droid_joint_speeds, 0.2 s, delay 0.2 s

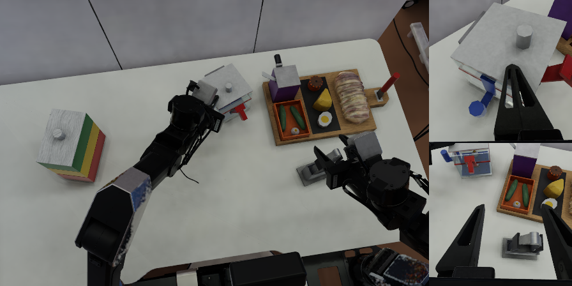R joints 36 68 -55 15 -18 10, 264 -204 241, 85 23 -47, 26 -96 0, 59. L joints -35 122 -81 -17 -2 3, 461 6 119, 70 -55 -45, -62 -79 -1, 0. Camera 71 65 922, 32 -5 -95, -15 -99 0

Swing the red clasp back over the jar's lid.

[0.01, 0.23, 0.05, -0.36, 0.05, -0.03, 1.00, -0.01, 0.01, 0.05, -0.05, 0.01, 0.00, 1.00]
